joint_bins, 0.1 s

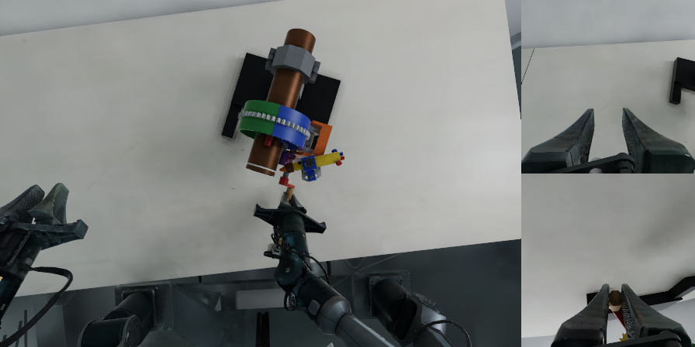R joints 64 106 -42 -64 35 -39, 245 -73 49, 58 -3 -82, 32 93 19, 15. L joints 3 57 -50 -3 42 4, 291 316 292, 74 3 -67, 4 -100 -1, 34. Camera 296 -17 696, 2 1 -100, -5 -100 -1

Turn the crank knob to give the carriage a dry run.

128 133 123 129 128 127 0 128 128 128 128 128 128 88
